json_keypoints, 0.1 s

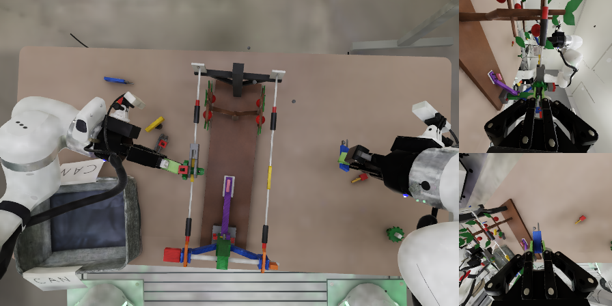R 450 -239 214, 14 37 -92, -41 -82 -40, 21. L 441 119 208, -35 -93 3, 0 4 100, 10. Camera 455 -8 852, 2 2 -100, -1 -100 -2
{"right": {"points": [433.1, -283.7, 324.5, 458.7, -222.4, 222.5, 441.7, -256.3, 206.2]}, "left": {"points": [483.2, 231.1, 203.8, 440.8, 119.5, 222.8, 440.7, 118.4, 193.1]}}

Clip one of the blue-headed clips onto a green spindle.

{"right": {"points": [437.5, -264.4, 350.0, 453.9, -205.6, 246.2, 443.1, -220.5, 238.0]}, "left": {"points": [482.9, 231.2, 203.7, 440.5, 119.4, 218.0, 440.5, 118.7, 198.0]}}
